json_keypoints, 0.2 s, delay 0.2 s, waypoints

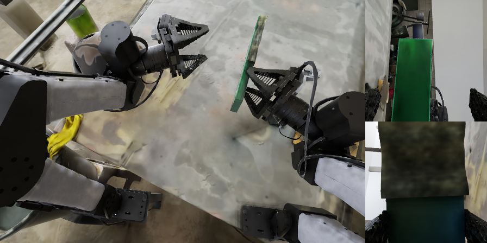R 304 -104 190, 61 79 -1, 4 -5 -100, 75. L 378 9 221, 38 -93 3, -6 0 100, 93. Camera 53 0 552, 36 9 -93, 11 -99 -6
{"right": {"points": [230.8, -198.8, 191.4, 302.6, -101.9, 237.1, 306.2, -106.2, 142.4]}, "left": {"points": [332.5, 119.6, 217.6, 374.4, 8.8, 277.3, 381.2, 8.3, 164.3]}}

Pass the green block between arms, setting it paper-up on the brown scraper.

{"right": {"points": [216.4, -222.7, 178.9, 304.4, -137.2, 187.4, 304.5, -149.1, 134.8]}, "left": {"points": [332.2, 170.7, 251.0, 378.4, 57.7, 303.5, 374.9, 60.8, 189.6]}}
